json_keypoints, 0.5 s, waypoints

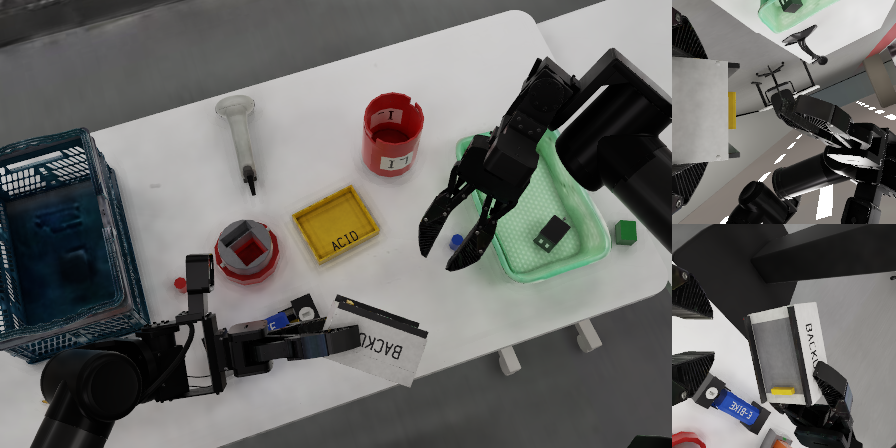R 368 -252 280, -39 59 -71, 75 64 13, 27. L 318 -113 250, -18 -98 2, -37 9 92, 72. Camera 129 -21 1166, 34 -12 -93, -34 -94 0
{"right": {"points": [414.2, -322.6, 365.2, 349.9, -267.0, 277.3, 385.5, -236.5, 283.2]}, "left": {"points": [339.5, 5.2, 247.8, 300.3, -108.7, 292.6, 334.8, -116.8, 207.5]}}

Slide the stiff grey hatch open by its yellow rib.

{"right": {"points": [419.5, -287.2, 366.0, 345.6, -222.2, 293.4, 380.1, -191.2, 301.2]}, "left": {"points": [339.9, -14.8, 256.0, 292.5, -122.7, 290.2, 315.7, -134.7, 245.9]}}
